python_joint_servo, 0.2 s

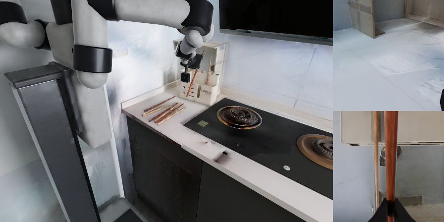R joints -77 40 -88 -99 -82 5 -39, 572 -61 254, 86 13 -49, -15 99 0, 5. L joints -162 47 -126 -112 59 24 -20, 401 156 502, 79 2 -61, -61 1 -79, 89. Camera -265 -654 557, 62 61 -49, 70 -72 -1
right.servo_j([-1.344, 0.703, -1.540, -1.727, -1.432, 0.092, -0.675])
right.gripper.move(0.005)
left.servo_j([-2.819, 0.816, -2.202, -1.958, 1.036, 0.420, -0.356])
left.gripper.move(0.089)

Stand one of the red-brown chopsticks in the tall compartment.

right.servo_j([-1.302, 0.681, -1.519, -1.624, -1.599, 0.275, -0.624])
right.gripper.move(0.000)
